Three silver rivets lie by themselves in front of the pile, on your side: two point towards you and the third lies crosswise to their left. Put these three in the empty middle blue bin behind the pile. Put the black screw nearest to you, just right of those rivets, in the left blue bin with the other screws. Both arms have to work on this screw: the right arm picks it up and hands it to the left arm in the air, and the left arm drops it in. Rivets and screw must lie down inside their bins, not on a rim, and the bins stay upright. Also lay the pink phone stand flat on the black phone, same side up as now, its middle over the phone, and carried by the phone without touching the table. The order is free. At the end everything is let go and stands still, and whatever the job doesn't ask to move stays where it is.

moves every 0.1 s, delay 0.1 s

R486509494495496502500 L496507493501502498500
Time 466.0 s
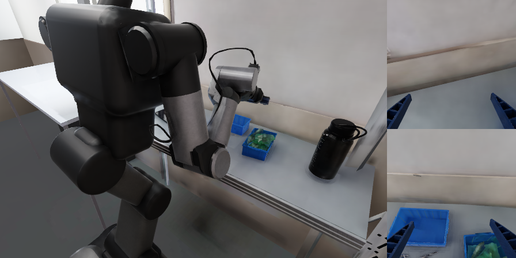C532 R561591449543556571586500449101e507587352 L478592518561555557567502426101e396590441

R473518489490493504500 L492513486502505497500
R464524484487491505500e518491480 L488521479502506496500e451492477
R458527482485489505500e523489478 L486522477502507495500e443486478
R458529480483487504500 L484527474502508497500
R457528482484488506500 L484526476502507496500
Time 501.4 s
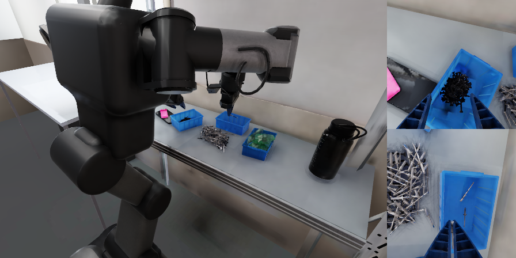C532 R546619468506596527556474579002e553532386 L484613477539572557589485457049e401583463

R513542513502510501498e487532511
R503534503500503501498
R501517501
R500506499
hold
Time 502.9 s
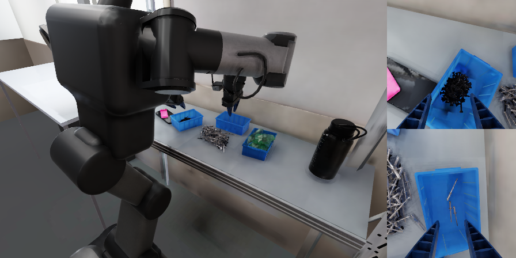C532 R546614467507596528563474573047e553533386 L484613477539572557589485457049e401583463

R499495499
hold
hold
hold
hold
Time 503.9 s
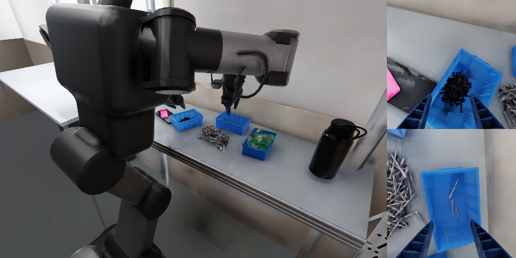C532 R545613466507596527563474573049e554532385 L484613477539572557589485457049e401583463

hold
hold
hold
hold
hold
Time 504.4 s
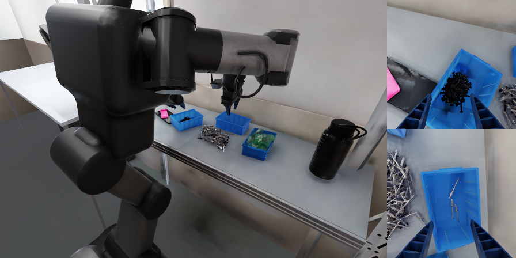C532 R545613466507596527563474573049e554532385 L484613477539572557589485457049e401583463

done
